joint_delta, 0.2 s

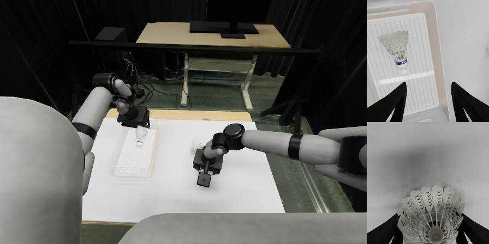R joints -37 25 -68 -81 -57 -20 -63, 431 -35 40, 0 1 -100, 27 96 0, 52. L joints -21 25 -7 -92 42 85 -2, 558 220 169, 23 -24 -94, -19 -96 20, 52. Torso joints 640. Base. Camera 65 59 693, 70 0 -71, 0 -100 0

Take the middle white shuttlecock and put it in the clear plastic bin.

R483525498439534518482498 L505527491476515485462501 B500500500
